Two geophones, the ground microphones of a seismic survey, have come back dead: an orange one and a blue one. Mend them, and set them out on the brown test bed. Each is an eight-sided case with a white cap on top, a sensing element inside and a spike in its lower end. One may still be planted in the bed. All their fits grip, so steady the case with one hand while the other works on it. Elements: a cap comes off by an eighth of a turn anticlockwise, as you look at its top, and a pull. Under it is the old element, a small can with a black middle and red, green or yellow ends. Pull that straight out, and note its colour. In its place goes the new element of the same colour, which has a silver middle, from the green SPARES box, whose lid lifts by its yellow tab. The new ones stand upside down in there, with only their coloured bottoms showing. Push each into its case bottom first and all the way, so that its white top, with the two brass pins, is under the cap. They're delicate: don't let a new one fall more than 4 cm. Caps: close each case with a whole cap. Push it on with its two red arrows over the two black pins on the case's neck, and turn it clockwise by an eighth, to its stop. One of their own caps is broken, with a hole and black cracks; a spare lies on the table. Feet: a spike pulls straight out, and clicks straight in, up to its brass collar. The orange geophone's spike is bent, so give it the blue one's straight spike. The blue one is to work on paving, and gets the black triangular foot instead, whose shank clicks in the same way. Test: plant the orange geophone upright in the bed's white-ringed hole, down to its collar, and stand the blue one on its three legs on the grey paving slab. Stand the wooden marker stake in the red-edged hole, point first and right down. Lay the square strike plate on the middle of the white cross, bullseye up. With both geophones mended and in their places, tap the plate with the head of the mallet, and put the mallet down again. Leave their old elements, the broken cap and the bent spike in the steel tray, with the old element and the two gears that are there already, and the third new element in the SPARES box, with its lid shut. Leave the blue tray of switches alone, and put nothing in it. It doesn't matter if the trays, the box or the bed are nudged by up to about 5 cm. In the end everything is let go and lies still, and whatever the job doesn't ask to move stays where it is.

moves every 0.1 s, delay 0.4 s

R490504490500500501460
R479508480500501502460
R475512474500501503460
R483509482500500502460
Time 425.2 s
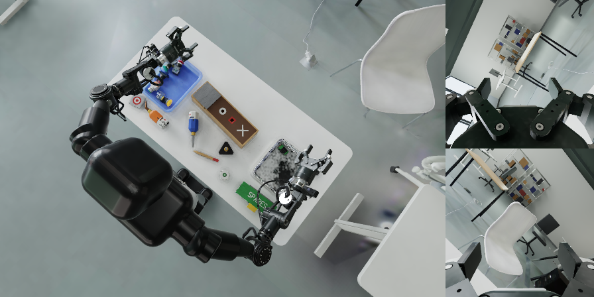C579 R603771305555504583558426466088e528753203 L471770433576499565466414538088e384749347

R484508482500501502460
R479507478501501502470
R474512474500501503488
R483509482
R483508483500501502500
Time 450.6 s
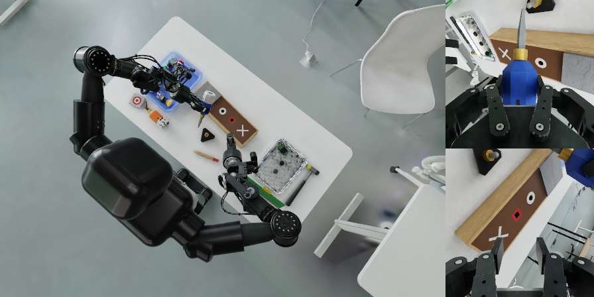C579 R509780315501569572480430568042e546705230 L484780348570568481534444425050e402687355

R493498507505488486500 L508487495513507488490
R493498507505488486500e497502509 L509486495514506488490
R494498507506488486500e499504506 L509485493515505489490
R495500506506488487500 L509484492516505490490
R495501505506488487500 L509482491516505490490
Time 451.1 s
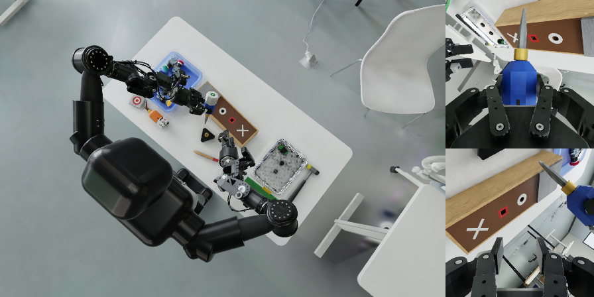C579 R506778319502562579447434553042e544703237 L489774347583554484511457410050e400690356

R494498507506487486500 L509481491516505490490e499500500
R493498507506487486500e500506501 L509482491516505491490e497503502
R494497508507487487500e503511497 L509481494516504490490
R498501505506489488500 L506488497509502494490
R498501505506488488500 L503495496e491506503
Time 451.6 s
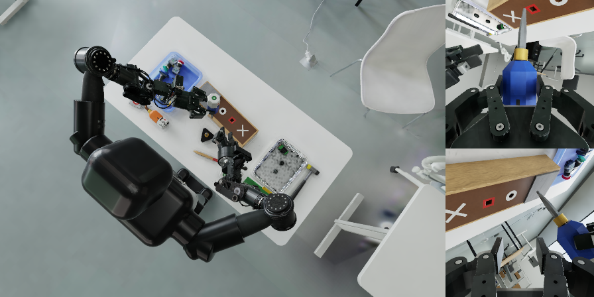C579 R503776324497551586419448527042e542703242 L494766343591540491495488401050e401689356

R494499506507487488500e502507497 L501498499e485510506
R494498507507487487500e503510494 L499498502
R498500506507489488500 L499499502
R498499506507488488500 L500498500
R497501503503493493500 L501498499e486511504
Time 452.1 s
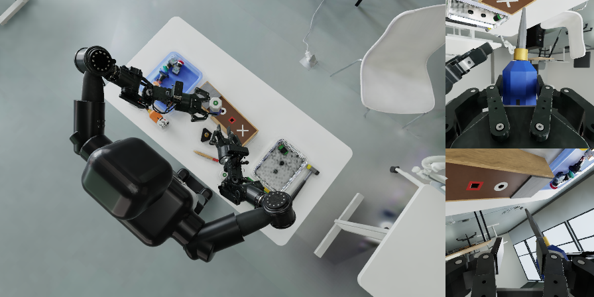C579 R500775328487541590406465503042e542704242 L496763341593535492491500400050e400691356

R497500503503494494500e504511490 L501498500e484513505
R495499504505490491500e505515488 L498500504
R501501503504493493500
R499500504504493493500
R496499505505491491500 Le489510503
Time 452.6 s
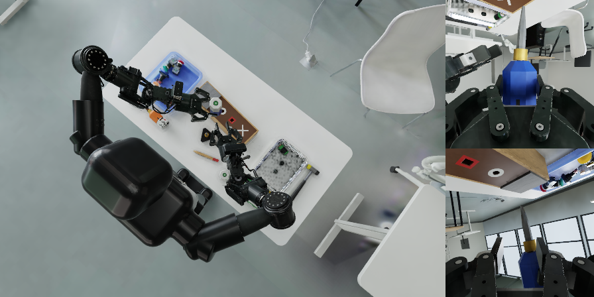C579 R497774331477535591403483482042e543706242 L496762341593535492492499400050e397694358

R496500504505492492500e502509495 Le488511503
R498500501502496497500e503510492 L499501502
R502502499
hold
hold
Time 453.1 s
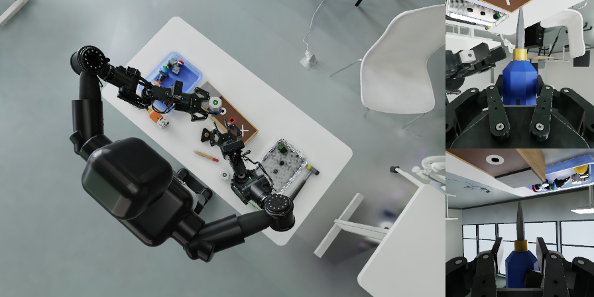C579 R496773333468531590406501467042e544709240 L496762341593535492492499400050e394696358

hold
hold
hold
hold
R497501509500497500500
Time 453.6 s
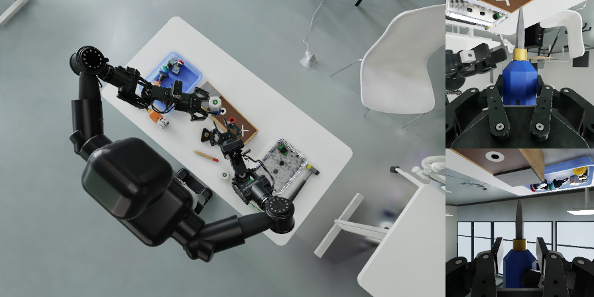C579 R496773333468531590406500467042e544711238 L496762341593535492492499400050e393697359

R494501516500495500500
R493499518500495500500
R495499511500497500500
R496499509501497500500e499508502
R495500509500497500500e499509502
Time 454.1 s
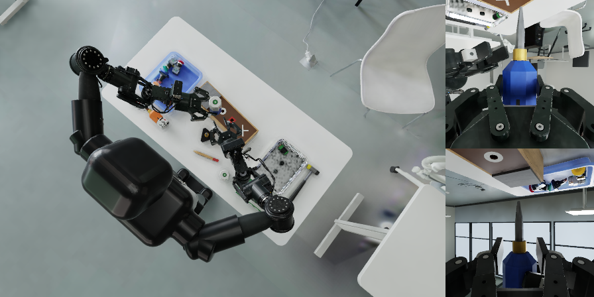C579 R496774336465532588407500464042e544712239 L496762341593535492492499400050e393697359

R496501508500498500500
R495500507
R496500507500498500500
R495500507500497500500
R496500508500497500500
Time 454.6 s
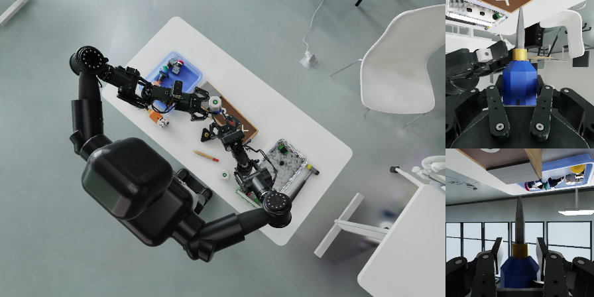C579 R494773341461532587409500459042e542714243 L496762342593535492492499400050e393697359

R497500506
R498499503
R498499500
R498499500
hold
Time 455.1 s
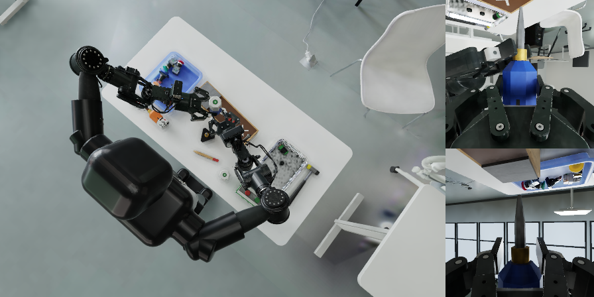C579 R493774344458532585410500456042e541715245 L496762342593535492492499400050e393697359

hold
R499500500500500500460
R499500500500500500460
R499500500500500500472
R499500500500500500479
R499500500500500500479
R499500500500500500479
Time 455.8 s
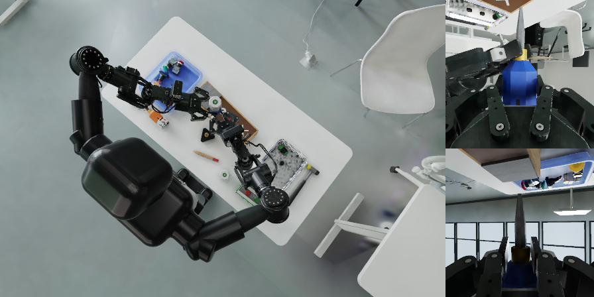C579 R493773345458532585410500456022e541715245 L496762342593535492492499400050e393697359

R499506500
R500512500
R500514499
R500509499
R500507499
R500508499
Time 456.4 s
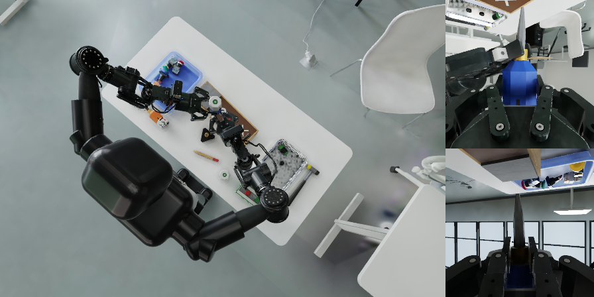C579 R492775345458531585410500456022e541716246 L495762342593535493492499400050e392697359

R500509499
R500508500
R501508500e500511497
R501506500e500510496
R502503500
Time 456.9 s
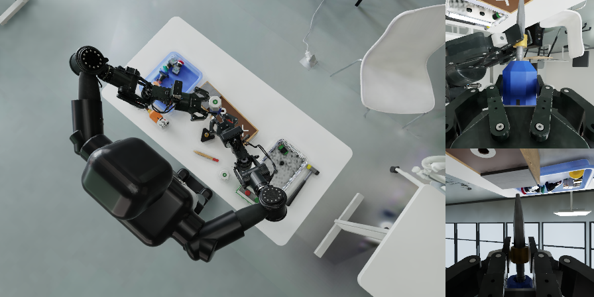C579 R492779345458532585410500456022e540719246 L496762342593535492492499400050e392697359

R502501500
R502500501
R502500501
R502500500
hold
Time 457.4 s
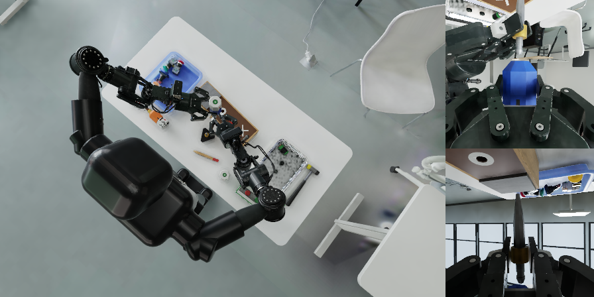C579 R492782344458532585410499456022e540722246 L496762342593535492492499400050e392697359

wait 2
R507507511 L486495498498499499490
R513515521500501500490 L472491496497497498490
R513518524500502499490 L467489499496496497490
R510521521 L469499496497496497490e465509497
R510525521499501500490 L469511493497497498490e469517497
R508523517 L473516493496498500490
